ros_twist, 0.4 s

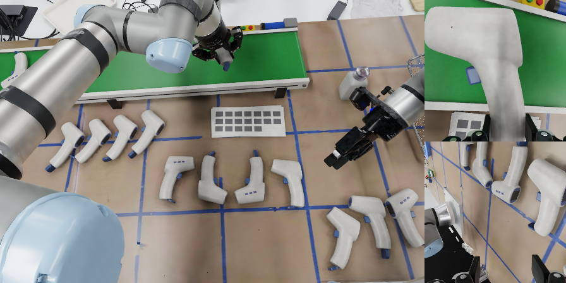R 388 -278 172, -45 70 -55, 10 -58 -81, 59. L 702 -33 210, 20 -27 -94, 12 -95 30, 38. Camera 178 -13 815, 40 4 -91, -3 -100 -5

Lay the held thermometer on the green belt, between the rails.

right_twist: {linear: {x: -0.134, y: -0.222, z: -0.116}, angular: {x: -0.86, y: -0.43, z: -0.15}}
right_gripper: {position: 0.058}
left_twist: {linear: {x: 0.057, y: 0.003, z: -0.126}, angular: {x: 0.27, y: 0.15, z: -0.07}}
left_gripper: {position: 0.000}
